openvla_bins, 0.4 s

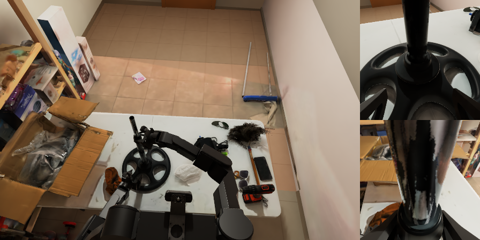R -234 99 1198, -91 -1 42, 26 -80 54, 46. L -276 342 1383, 37 -51 78, 92 34 -21, 74. Camera 1474, 1 -56 -83

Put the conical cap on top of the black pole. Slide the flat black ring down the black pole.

126 127 125 129 126 130 166 128 128 128 128 128 128 191
